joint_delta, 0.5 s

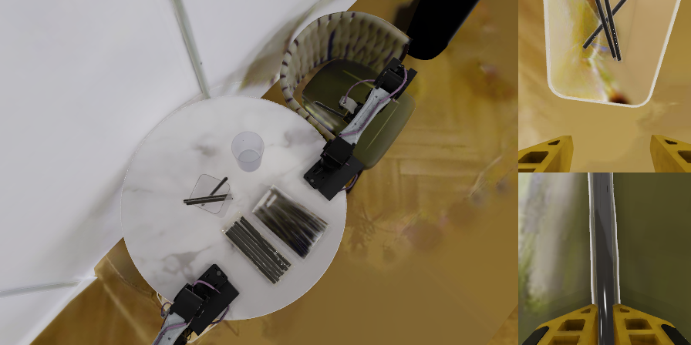R joints -83 161 78 -13 -24 -98, 107 -633 -244, 39 15 -91, 25 -97 -5, 8. L joints 103 172 46 35 0 103, -44 491 -305, 0 -1 -100, 0 -100 1, 52. Camera -45 82 1112, 18 -17 -97, -70 -71 0

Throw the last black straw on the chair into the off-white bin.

R500426477469494499497 L500500500500500500501
